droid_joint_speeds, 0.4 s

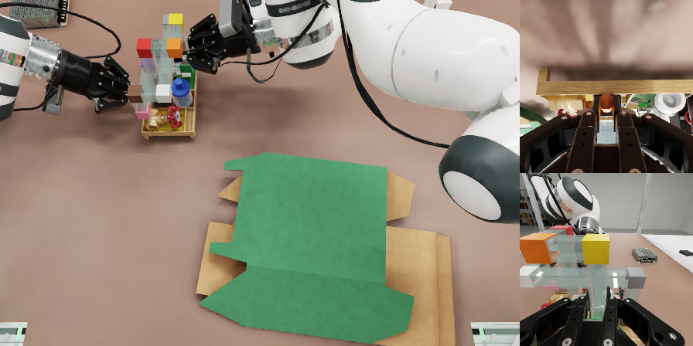R joints 45 62 -9 -63 101 131 -121, 597 153 129, 1 94 -35, 100 -1 1, 24. L joints -3 33 -9 -119 -77 133 -36, 537 247 54, 1 -79 -62, 100 1 1, 16. Camera 20 -6 834, 40 -1 -92, -1 -100 1

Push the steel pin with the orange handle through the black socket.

[0.00, 0.00, 0.00, 0.00, 0.00, 0.00, 0.00, 1.00, -0.01, 0.00, 0.00, 0.00, -0.01, 0.00, 0.00, 1.00]
